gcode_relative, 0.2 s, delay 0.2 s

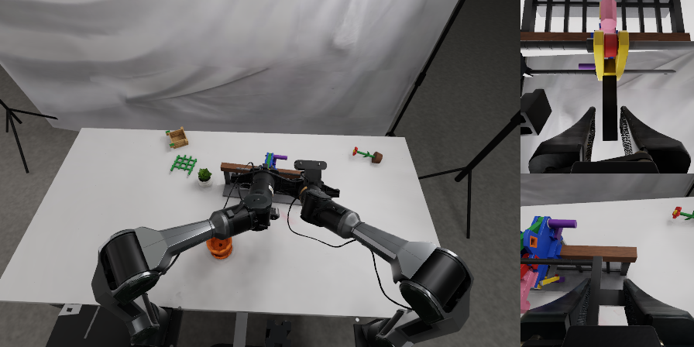R 372 -95 192, 72 -1 -69, -3 -100 -2, 33. L 370 27 253, 86 -4 -50, 5 100 0, 26. Camera -98 10 910, 57 4 -82, 6 -100 0

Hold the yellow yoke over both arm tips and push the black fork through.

T1 G91 G1 X0.0 Y0.0 Z0.0 A0.0 B0.0 C0.0 S19.0
T2 G91 G1 X-8.7 Y0.6 Z5.1 A0.0 B0.0 C0.0 S26.7
